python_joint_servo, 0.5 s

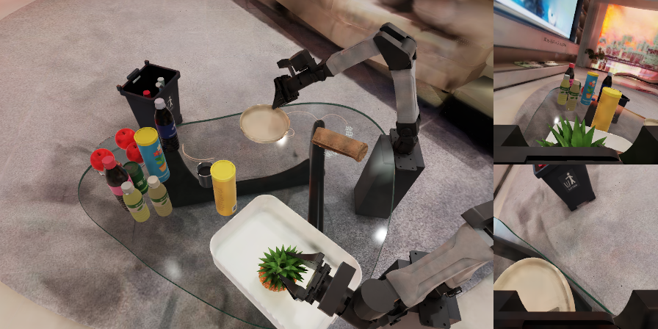R joints -22 116 70 2 -14 22, 475 -385 23, 74 -5 -68, -44 -80 -42, 43. L joints 32 92 38 60 56 -18, 405 323 187, 91 -42 6, -42 -88 22, 43. Camera 440 590 869, 10 -61 -78, -99 -16 0
right.servo_j([-0.391, 2.028, 1.228, 0.028, -0.236, 0.377])
right.gripper.move(0.043)
left.servo_j([0.550, 1.613, 0.662, 1.054, 0.977, -0.314])
left.gripper.move(0.043)

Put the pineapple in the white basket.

right.servo_j([-0.388, 2.028, 1.226, 0.026, -0.233, 0.378])
right.gripper.move(0.000)
left.gripper.move(0.074)
